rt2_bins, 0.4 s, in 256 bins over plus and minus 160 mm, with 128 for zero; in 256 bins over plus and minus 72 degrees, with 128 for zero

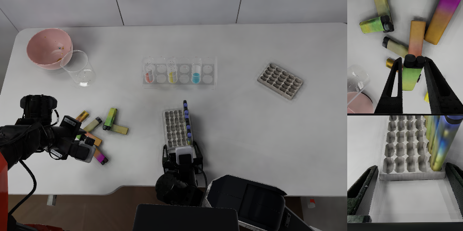R 277 10 14, 92 14 -36, 14 -99 -2, 77. L 283 288 74, 32 -29 -90, -81 40 -42, 22. Camera 8 -15 868, 40 5 -92, 3 -100 -4

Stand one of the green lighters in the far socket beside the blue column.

0 128 128 128 128 128 128 78 134 90 132 109 129 136 255
